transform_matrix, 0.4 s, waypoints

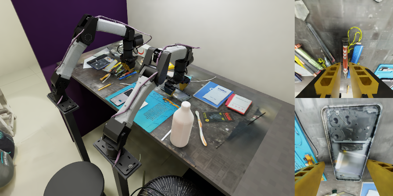R 477 -168 18, -7 -2 -100, 100 -6 -7, 94. L 436 186 37, -3 1 -100, 4 -100 -1, 18. Camera -199 -588 621, 56 53 -64, 69 -72 1
right matrix: 0.059 0.996 -0.069 0.477 0.998 -0.060 -0.017 -0.168 -0.021 -0.068 -0.997 0.018; gripper: 0.094
left matrix: 0.999 0.040 -0.034 0.436 0.040 -0.999 0.008 0.186 -0.034 -0.010 -0.999 0.037; gripper: 0.018

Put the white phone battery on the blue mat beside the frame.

right matrix: 0.066 0.998 -0.008 0.482 0.998 -0.067 -0.010 -0.165 -0.010 -0.007 -1.000 0.020
left matrix: 0.999 0.038 -0.010 0.438 0.038 -0.999 0.005 0.187 -0.010 -0.005 -1.000 0.023; gripper: 0.019
